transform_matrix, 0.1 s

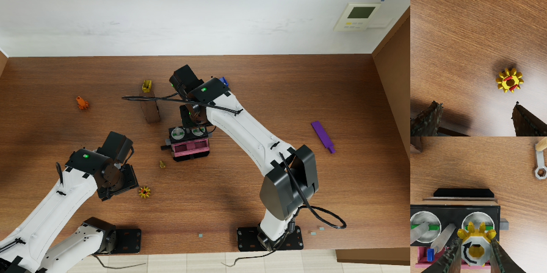R 334 -31 192, 32 6 -95, 19 -98 0, 23. L 152 201 106, 6 3 -100, 39 -92 0, 60. Camera -46 -36 878, 43 -2 -90, -2 -100 2
right matrix: 0.930 0.188 0.315 0.334 0.177 -0.982 0.064 -0.031 0.322 -0.004 -0.947 0.192; gripper: 0.023
left matrix: 0.920 0.388 0.064 0.152 0.387 -0.922 0.026 0.201 0.069 0.001 -0.998 0.106; gripper: 0.060

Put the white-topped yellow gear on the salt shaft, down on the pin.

right matrix: 0.928 0.188 0.321 0.332 0.177 -0.982 0.064 -0.032 0.328 -0.003 -0.945 0.187; gripper: 0.000
left matrix: 0.920 0.387 0.063 0.151 0.387 -0.922 0.025 0.201 0.068 0.001 -0.998 0.106; gripper: 0.061
